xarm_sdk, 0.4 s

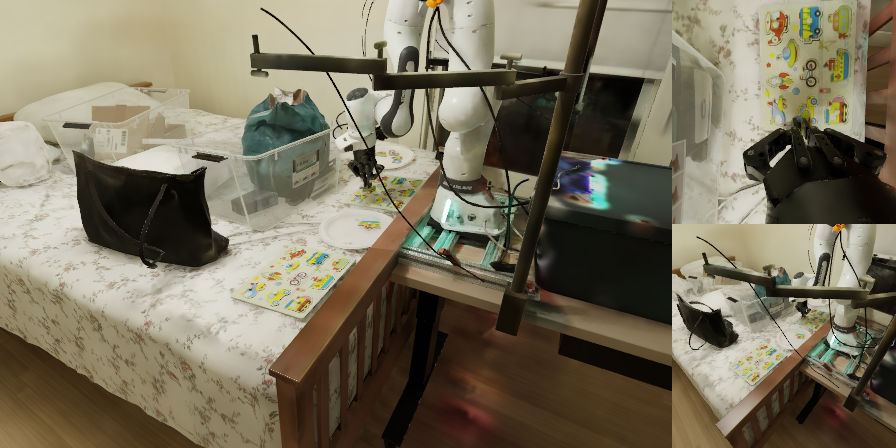R 336 -105 83, -2 -27 -96, -100 1 1, 12. Camera -228 1201 718, 41 -77 -49, -88 -47 0
arm.set_servo_cartesian([335.9, -105.0, 82.5, 179.2, -15.5, -90.4])
arm.set_gripper_position(113)

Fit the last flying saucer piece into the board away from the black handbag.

arm.set_servo_cartesian([352.2, -231.3, 72.9, 176.2, -14.5, -76.9])
arm.set_gripper_position(3)
